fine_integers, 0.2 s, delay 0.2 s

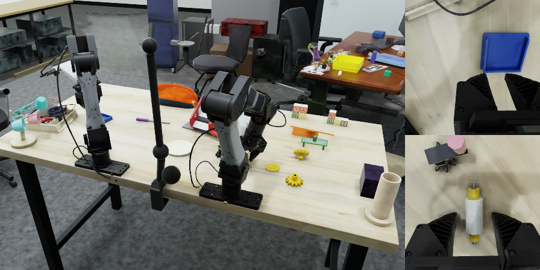R 204 -233 16, 21 26 -94, 78 -63 0, 55. L 277 484 87, 6 2 -100, 98 -18 5, 31. Camera -879 -484 740, 81 31 -49, 36 -93 0
20356,-23279,1605,-26704,-12681,-4652,5488,27656,48377,8746,23976,19963,875,3107

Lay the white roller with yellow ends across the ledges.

20309,-23319,1552,-26706,-12674,-4625,5439,26881,48271,6974,24197,20145,-23,3200
